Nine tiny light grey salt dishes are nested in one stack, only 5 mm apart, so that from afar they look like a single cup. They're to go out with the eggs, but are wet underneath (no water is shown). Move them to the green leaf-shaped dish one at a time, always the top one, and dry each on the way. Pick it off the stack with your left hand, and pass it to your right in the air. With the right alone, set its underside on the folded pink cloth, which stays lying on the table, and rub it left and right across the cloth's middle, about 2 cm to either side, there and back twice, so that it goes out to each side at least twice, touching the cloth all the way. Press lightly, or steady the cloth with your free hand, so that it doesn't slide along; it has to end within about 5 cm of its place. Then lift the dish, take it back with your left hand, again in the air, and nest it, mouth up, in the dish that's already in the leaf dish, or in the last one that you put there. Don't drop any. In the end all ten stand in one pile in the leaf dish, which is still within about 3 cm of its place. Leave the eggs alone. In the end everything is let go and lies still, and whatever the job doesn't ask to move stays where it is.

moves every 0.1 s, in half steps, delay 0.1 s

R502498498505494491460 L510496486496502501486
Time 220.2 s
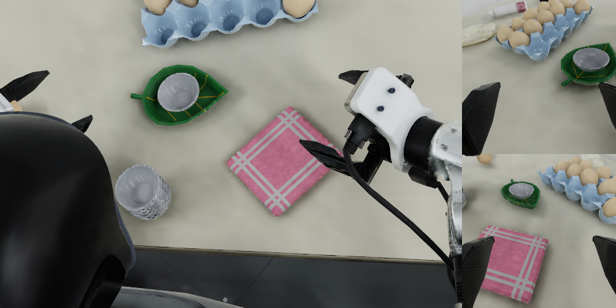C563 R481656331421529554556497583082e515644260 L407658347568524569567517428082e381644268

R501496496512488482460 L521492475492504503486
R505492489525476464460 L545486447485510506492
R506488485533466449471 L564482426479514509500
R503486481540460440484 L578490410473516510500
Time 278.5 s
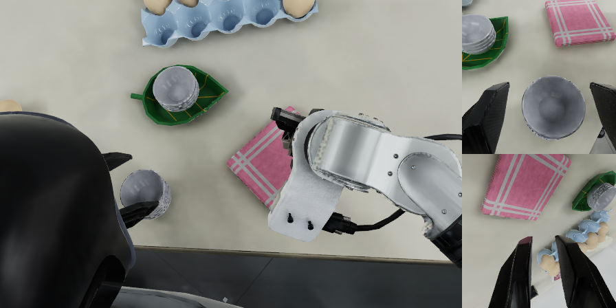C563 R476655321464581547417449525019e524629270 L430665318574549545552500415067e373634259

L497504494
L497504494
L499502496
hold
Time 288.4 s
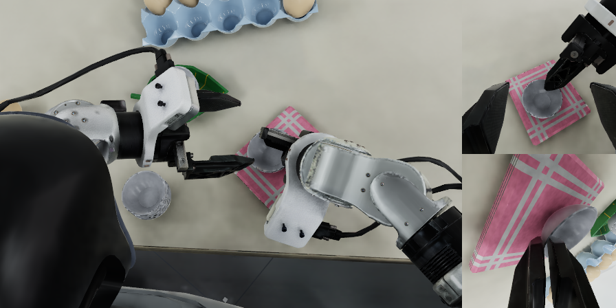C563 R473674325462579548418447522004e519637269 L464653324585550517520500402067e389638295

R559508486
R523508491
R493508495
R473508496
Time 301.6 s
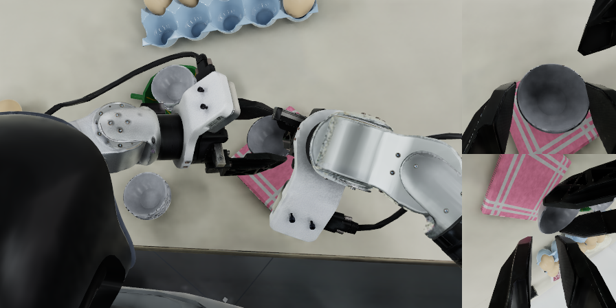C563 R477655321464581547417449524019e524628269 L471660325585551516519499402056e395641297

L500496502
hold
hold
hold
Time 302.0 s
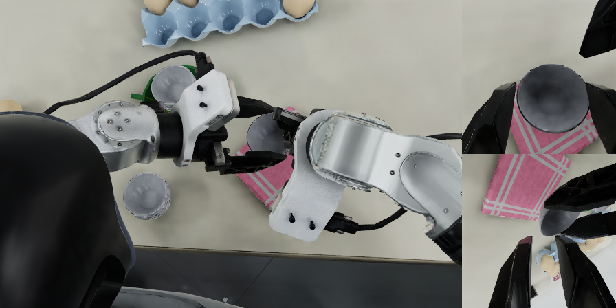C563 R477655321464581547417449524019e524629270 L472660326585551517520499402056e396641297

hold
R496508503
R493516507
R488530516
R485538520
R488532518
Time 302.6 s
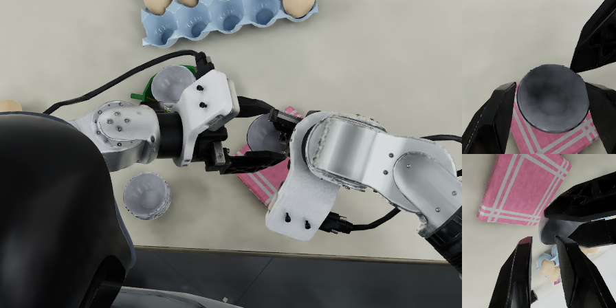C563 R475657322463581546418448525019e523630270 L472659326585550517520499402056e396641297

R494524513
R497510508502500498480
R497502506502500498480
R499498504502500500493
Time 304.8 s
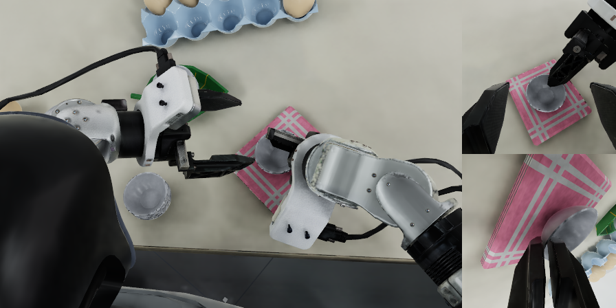C563 R472674325463580548418448524004e519638269 L464653324585550517520500402067e389638295

R475506497
R475506495
R477506495
R501506494
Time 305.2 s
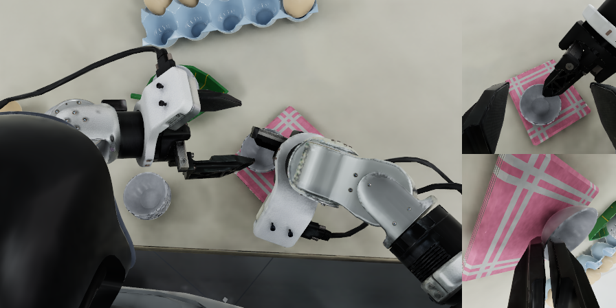C563 R468674326463580548418448525004e517640271 L464653324585550517520500402067e389638295

R525506490
R557506488
R573504486
R569504486
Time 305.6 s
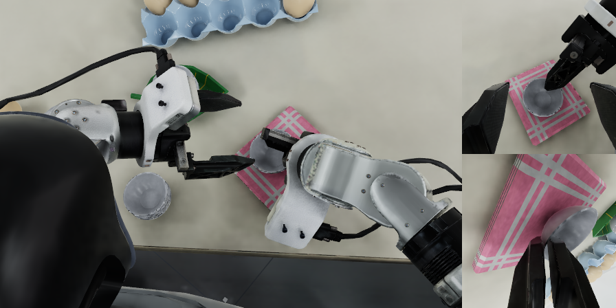C563 R471674325463579548418447523004e519638269 L464653324585550517520500402067e389638295

R557504488
R519504493
R490506497
R470506500
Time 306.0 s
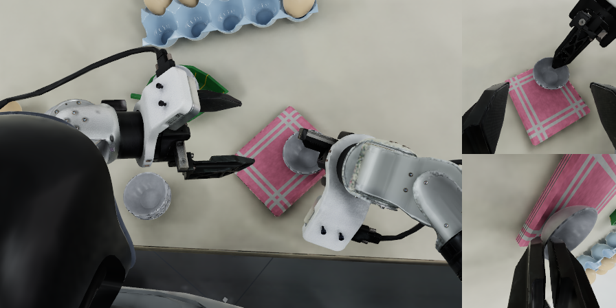C563 R481674324463580548418448524004e523633266 L464653324585550517520500402067e389638295

R465506499
R467506497
R467506497
R467506497
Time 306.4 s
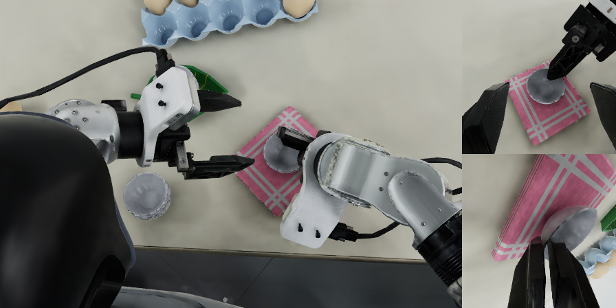C563 R475674325463580548418448524004e520637268 L464653324585550517520500402067e389638295

R465506497
R465506497
R465506497
R495506495
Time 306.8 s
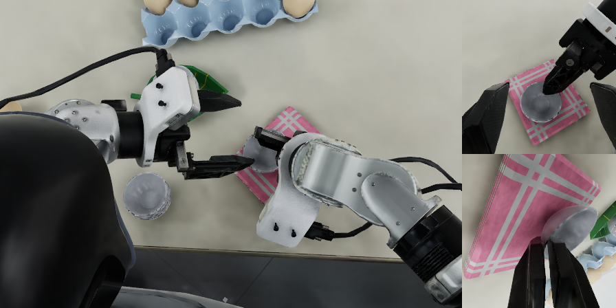C563 R469674326463580548418448524004e517639270 L464653324585550517520500402067e389638295

R525506490
R557506488
R573504486
R569504486
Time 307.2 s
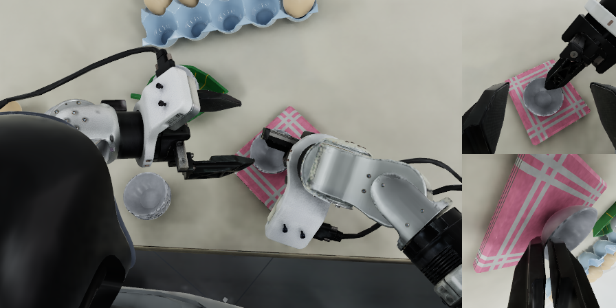C563 R473674325463579548418447523004e519637269 L464653324585550517520500402067e389638295

R557504488
R517504494
R490504497
R471506498
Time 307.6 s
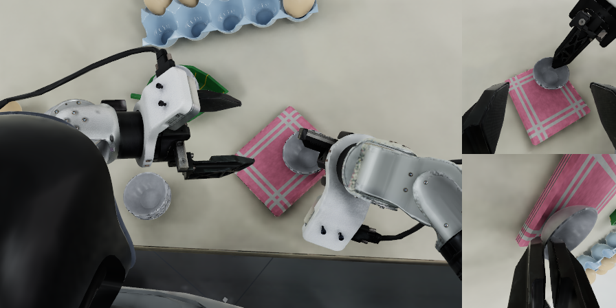C563 R481674324463580548418448524004e523633266 L464653324585550517520500402067e389638295

R465506497
R473492498
R483478496
R486448498 L508506503
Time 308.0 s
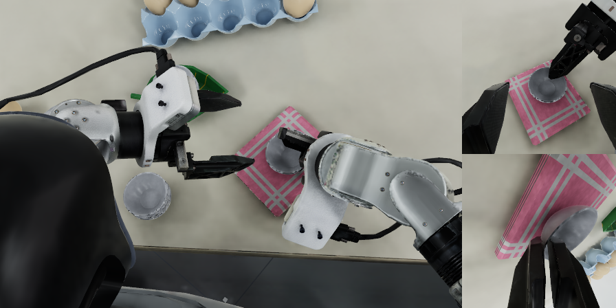C563 R476674324464581547418449524004e521635268 L464653324585550517520500402067e389638295

R484426500 L517514506
R488434502 L534528509500500500505
R492454499 L545536516
R496478499 L538532515
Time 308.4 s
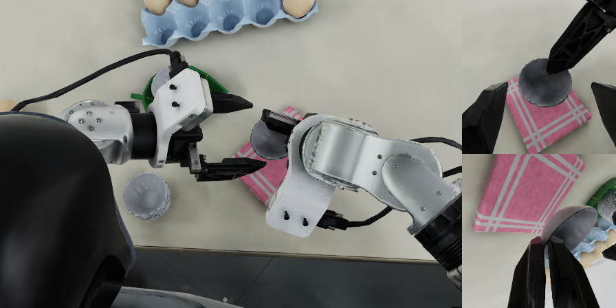C563 R474663325464581547417449524004e521633271 L468656324585550516519498402070e392639296

R498490498 L526524511
L513510506
L506502503
L505498503
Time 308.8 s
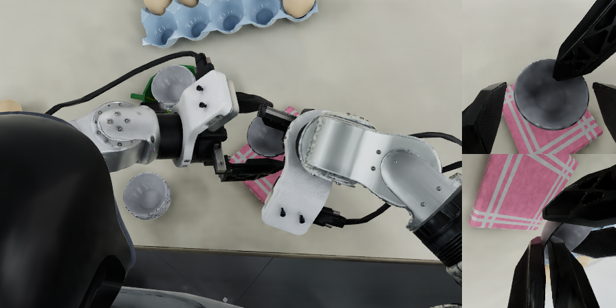C563 R473662325464581547417449524004e521633272 L471660325585551516520498402072e396641297

L505496503
L502498502
L504496501
L504498501
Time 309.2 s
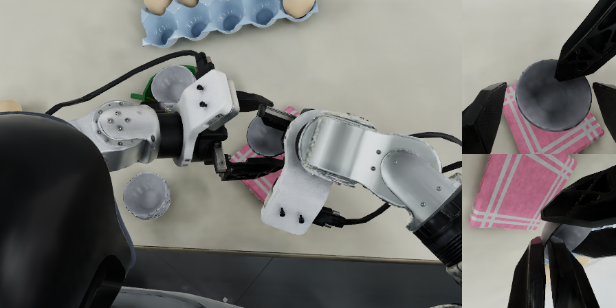C563 R473661325464581547418449524004e521633272 L471660326585551516520498402072e396641297

L502498500
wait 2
L502496500
L502494500
L502494500500500500473
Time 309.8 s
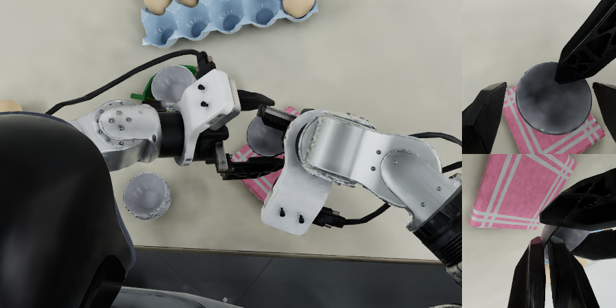C563 R473661325464581547418449525004e521633272 L472660326585550516519499402072e396641297

L500496500500500500473
L500498500500500500485
L500498500500500500490
L500498500500500498490
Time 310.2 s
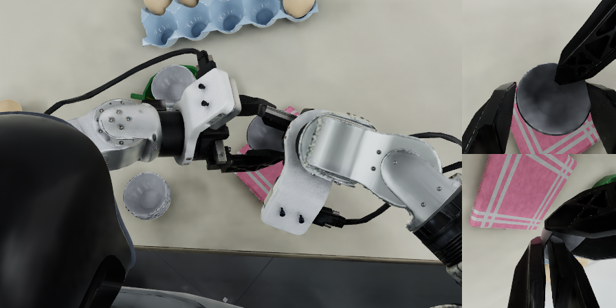C563 R473661325464581547418449525004e521633272 L472659326585551516519500402056e396641297

L500498500500500500490
R500500500500500498516
R500500500500500498516
R500500500500500500512
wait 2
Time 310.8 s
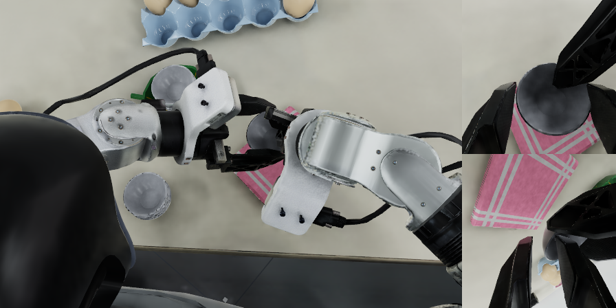C563 R474661325464581547417449525019e521633272 L472659326585551517519500402056e396641297

hold
hold
R507484491
R516470482
R517462477 L486498512500494500490
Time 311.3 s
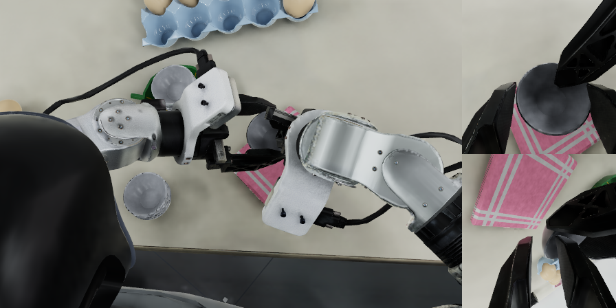C563 R474660324464581547417449525019e522632272 L472659326585550517519500402056e396641297

R513464480 L471498526500488500490
R507476489 L437496555498474498490
R501488496 L414496577498462498490
L398498591498456498490
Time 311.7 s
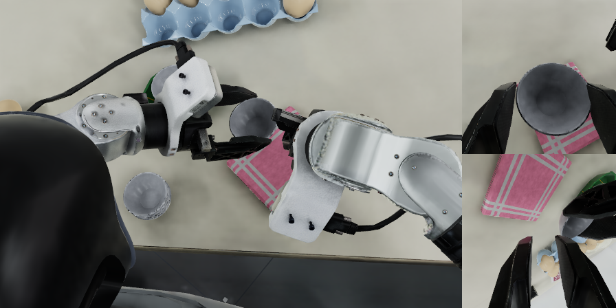C563 R476655321464581547417449524019e524629269 L465659332582551525529500404056e393640296

L396498593500456498490
L401510587500458498490
L408518580500462498490
L433524558500472500490
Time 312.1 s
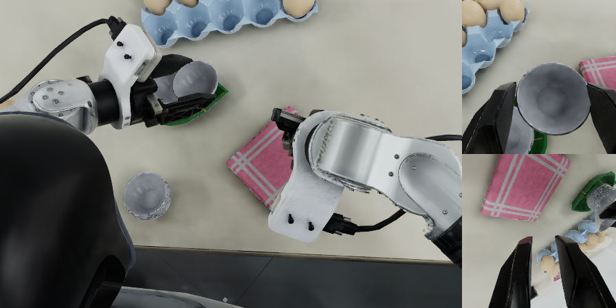C563 R476655321464581547418449524019e524629269 L450659346575550543550499414056e388638293

L451524539500478502490
L476518517500488502490
L487510508
L493504505
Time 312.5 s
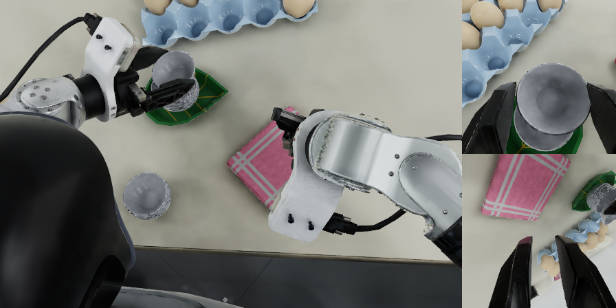C563 R476655321464581547418449525019e524629269 L441662353569550552561498421056e387639292

L492504503
L494504501
L494504501
L494504501
hold
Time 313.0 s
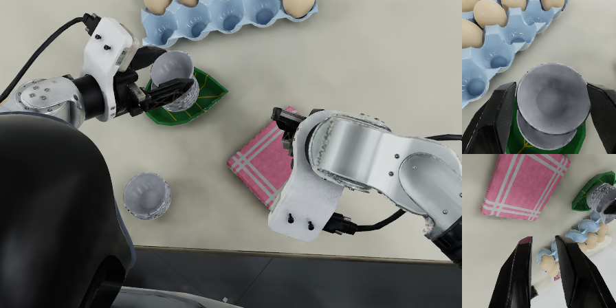C563 R476655321464581547418449525019e524629269 L441663354568550553562499422056e387639292

hold
hold
L495506497
L493510495
L493520495
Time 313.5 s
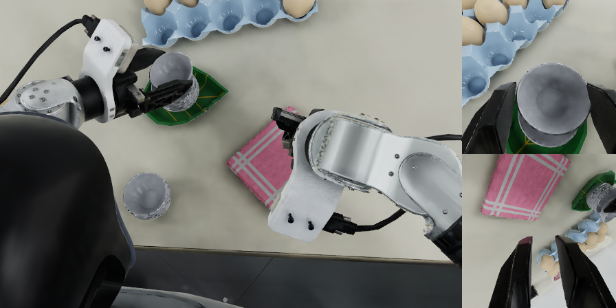C563 R476655321464581547418449525019e524629269 L440663354568551553562499422056e387639291

L495526495500500500490
L497524496
L503518495
L504510497
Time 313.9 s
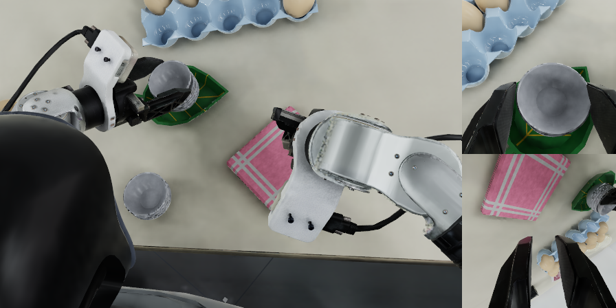C563 R476655321464581547418449525019e524629269 L438667353567551554563499423056e386641289

L504506497
L504504497498502500514
L503504495498502500513
L505502495498502500509
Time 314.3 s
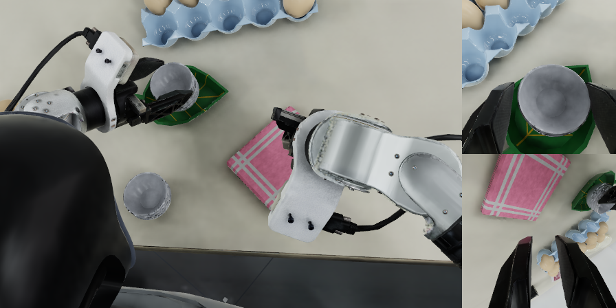C563 R476655321464581547418449525019e524629269 L438668353567551554563499422059e386641289

L506502497
L504502497
hold
L502486500
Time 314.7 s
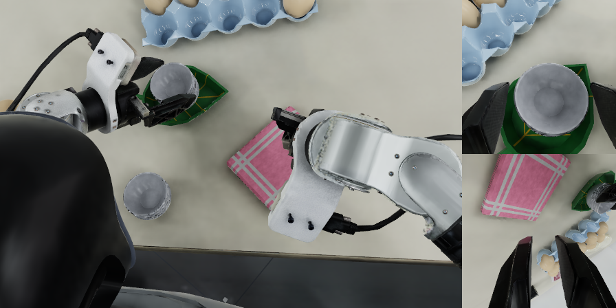C563 R476655321464581547418449525019e524629269 L439668353567551553562499422068e386641289

L500472500
L496462482500502500500
L491456465500504500500
L482472428502508498500
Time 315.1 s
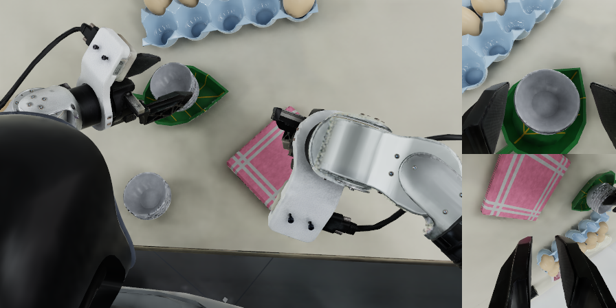C563 R476655321464581547418449525019e524629269 L438664351568552552561499421068e385639288

L476488400500510498500
L476498388501510496500
L481494394507512495500
L482502404509512495500
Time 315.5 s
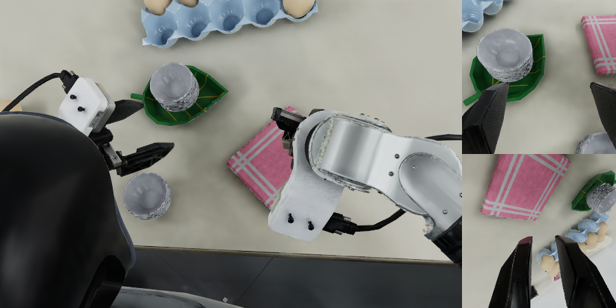C563 R476655321464581547418449525019e524629269 L433665333570553547557497418068e377637275

L482506416510512497500
L488506445510508499500
L493508465506506499500
L498504484
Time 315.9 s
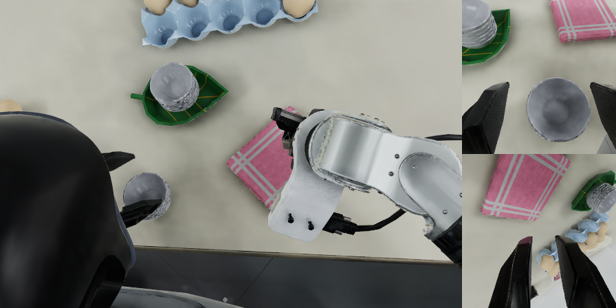C563 R476655321464581547418449525019e524629269 L430667319573551545553499415068e373634261

L497504490
L497506494
L497506494
L497508494
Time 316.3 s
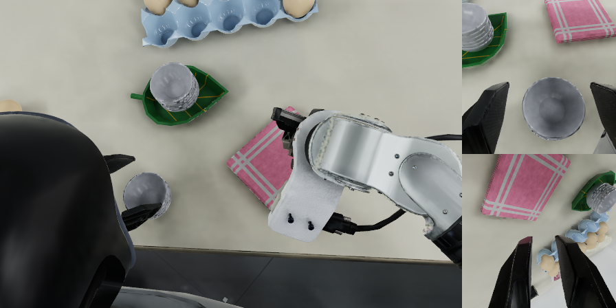C563 R476655321464581547418449525019e524629269 L430667318574549545552500414068e373634259

L497508492
L497506494
L499504496
hold
hold
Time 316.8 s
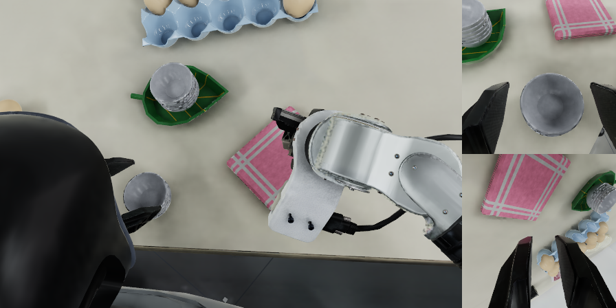C563 R476655321464581547418449525019e524629269 L430667317574550545552499415068e373634259

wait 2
L500508500
L500518500
L500522502
L502520502
L502510502
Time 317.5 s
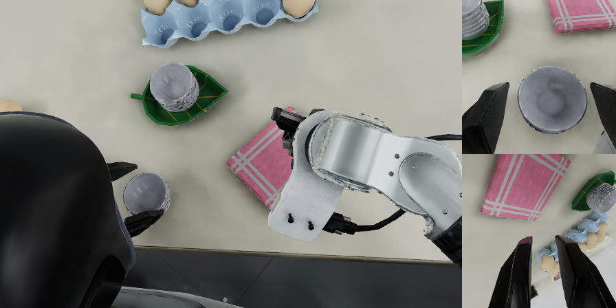C563 R476655321464581547418449525019e524629269 L430670317574550545553499415068e374635258

hold
hold
hold
L502496502
L500496500
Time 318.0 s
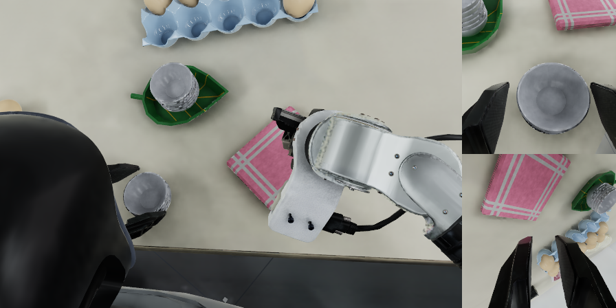C563 R476655321464581547418449525019e524629269 L430671317574550545552499415068e374636258

hold
hold
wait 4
L500500500500500500477
L500500500500500500477
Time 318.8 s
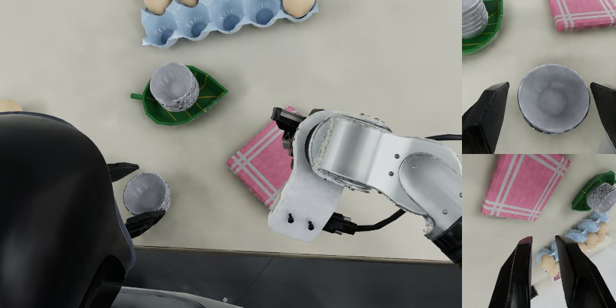C563 R476655321464581547418449525019e524629269 L430671318574550545552499415063e374635258

L500500500500500500488
L500500500500500500490
L500500500500500500490
L500500500500498500490
L500480500
L500460500
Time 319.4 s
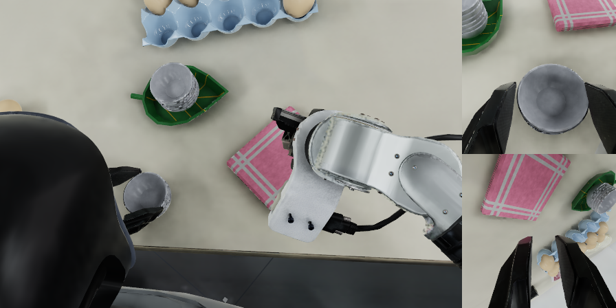C563 R476655321464581547418449525019e524629269 L430671317574551545552500415056e374635259

L517440504500506498490
L531432508500514498490
L575448516500522498490
L610470519498526498490
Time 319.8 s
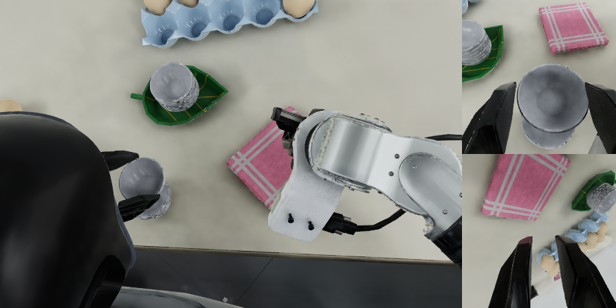C563 R476655321464581547418449525019e524629269 L432662318576550542548501413056e372633262

L631498516494528501490
L633522510488530504490
L619534512489526508490
L607534515491524509490
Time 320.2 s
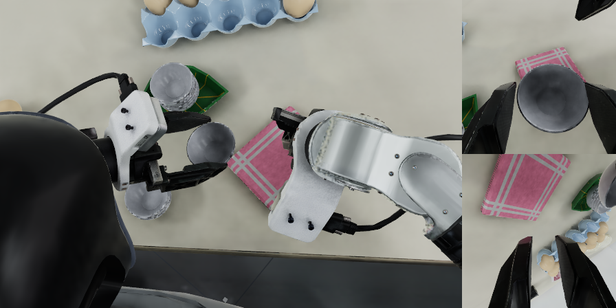C563 R476655321464581547418449525019e524629269 L458656323584546527530501405056e383639286

L575526514495516509490
L550518511497510506490
L521510507501504504490
L511500507
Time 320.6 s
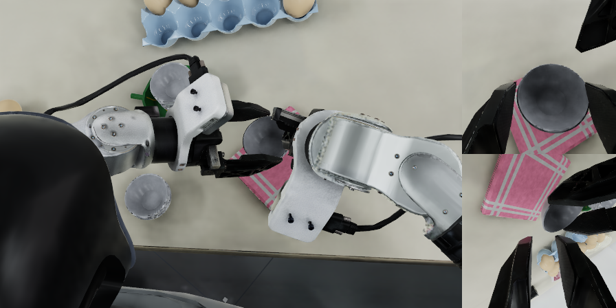C563 R476655321464581547418449525019e524629269 L470659325585550517521498402056e394641296

L505494505
L505492505
L505492505
L505492505
L505492505
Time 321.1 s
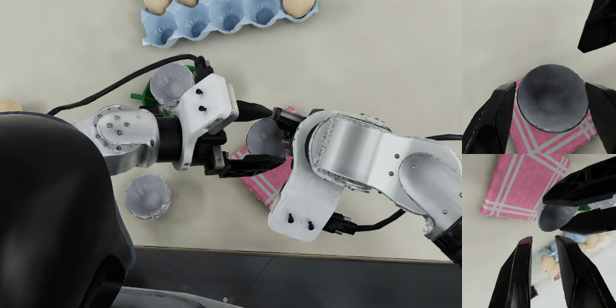C563 R476655321464581547418449525019e524629269 L471660325585551517520499402056e395641296

L503494504
hold
hold
hold
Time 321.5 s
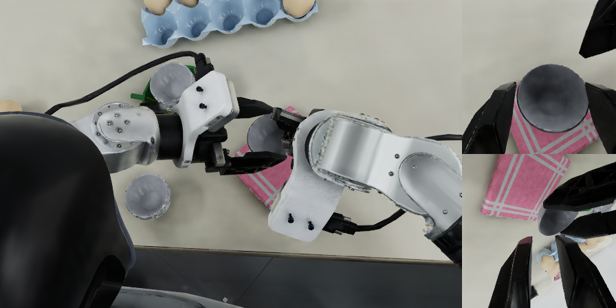C563 R476655321464581547418449525019e524629269 L471660325585550517520499402056e395641297

R499508504
R495516507
R488532514
R484542518
R488538516
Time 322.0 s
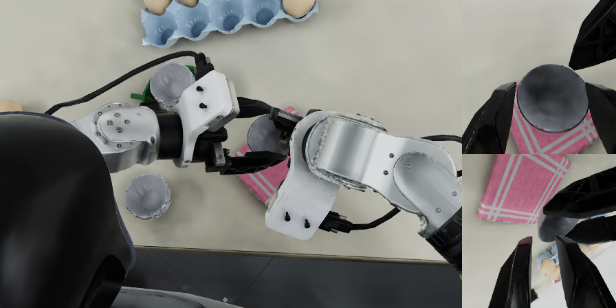C563 R475658323463580547418448525019e523631270 L472660325585550517520499402056e395641297

R493528511
R497514505500498498480
R498506502500498498480
R498502500500498498493
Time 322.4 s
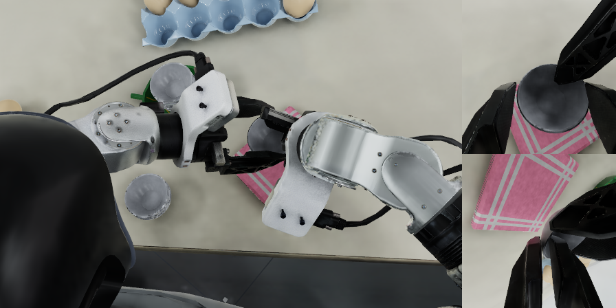C563 R474662325464581547418449525007e521633272 L472659326585550517520500402056e395641297

hold
hold
hold
L502500498500502500514
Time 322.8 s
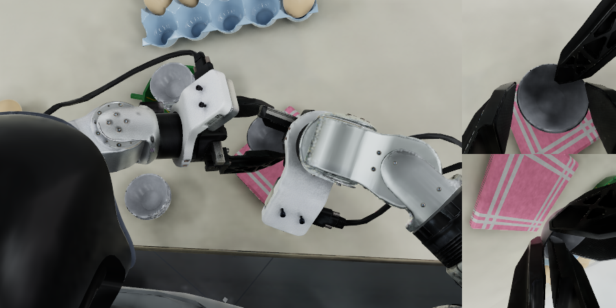C563 R473662325464581546418449525004e521633272 L471659326585550517520499402056e395641297

L502500498500502500513
L500500500500500500508
L498504500
L498504500
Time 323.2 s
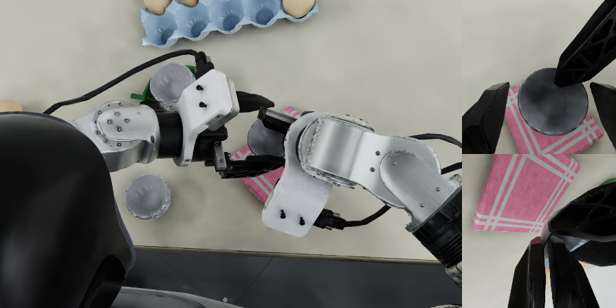C563 R474662324464581546417450525004e521633272 L472659326585550517519500402067e395641297

hold
R500512500 L490496497
R500526500 L481490495
R502554498 L467474493
R502572498 L458464490
R502562500 L464468491
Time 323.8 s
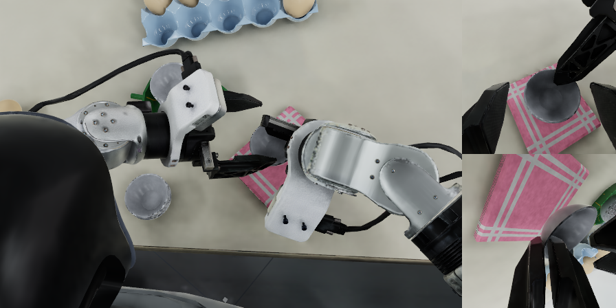C563 R473668324464581546418449525004e520635271 L468657325584551518520501402067e393640296

R502542500 L477476491
R492520501 L489488493
R482512499 L495496497
R479512497
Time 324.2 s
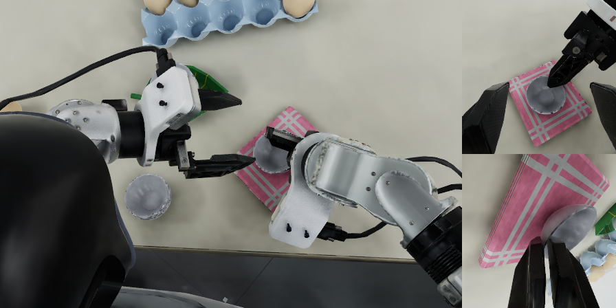C563 R473674325463580547418448524004e519637269 L464653324585550518520501402067e389638295

R479510495
R479510495
R479510493
R503510492
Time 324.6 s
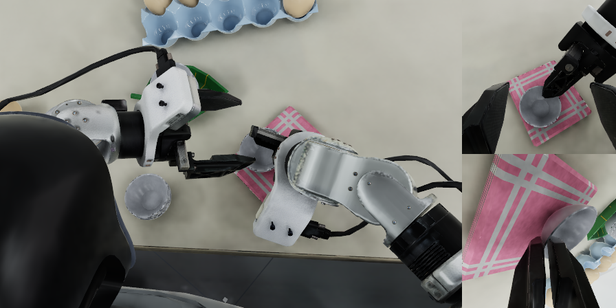C563 R468674326463579548418447524004e517639271 L464653324585550517520500402067e389638295

R529510488
R559510486
R578508483
R572508484
